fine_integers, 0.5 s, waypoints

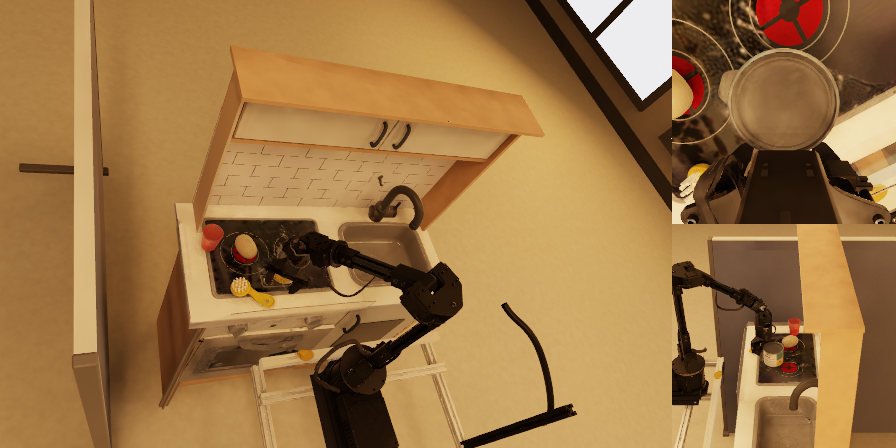R 214 112 34, 0 0 -100, -53 -85 0, 44. Camera -191 503 912, 46 -48 -75, -27 -88 40
21387,11250,3416,-30145,8689,25,4390

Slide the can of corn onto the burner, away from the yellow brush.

25221,8648,3189,-30064,8651,-21,4079
